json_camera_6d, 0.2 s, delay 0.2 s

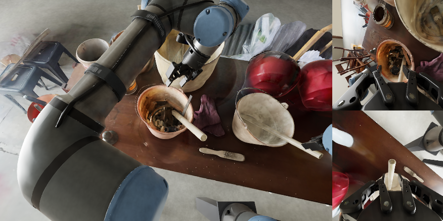R 513 115 545, 0 43 90, -90 39 -19, 42. L 34 -104 608, -47 54 70, 79 -9 60, 67. Camera 790, 0 -43 -90
{"right": {"position": [0.513, 0.115, 0.545], "rotation": [0.435, 0.815, -0.383, -0.901, 0.392, -0.189], "gripper": 0.042}, "left": {"position": [0.034, -0.104, 0.608], "rotation": [-0.390, -0.838, 0.381, 0.792, -0.093, 0.604], "gripper": 0.067}}

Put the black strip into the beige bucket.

{"right": {"position": [0.513, 0.115, 0.545], "rotation": [0.436, 0.814, -0.384, -0.900, 0.393, -0.188], "gripper": 0.042}, "left": {"position": [0.134, -0.073, 0.635], "rotation": [-0.388, -0.884, 0.262, 0.782, -0.165, 0.601], "gripper": 0.067}}
